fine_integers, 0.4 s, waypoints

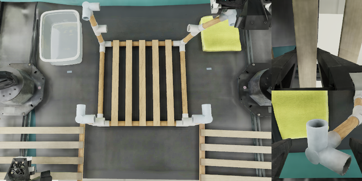R 195 -272 211, 0 0 -100, 0 100 0, 78. L -312 371 42, 3 0 -100, -100 0 -3, 21. Camera -163 -1 811, 20 2 -98, 1 -100 -2
19459,-27171,21150,-52,31409,67,7769,-31212,37087,4221,-22081,22020,-263,2144

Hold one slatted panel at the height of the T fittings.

19433,-27189,21157,-58,31416,62,7796,-31790,36887,5646,-22225,22120,-125,0
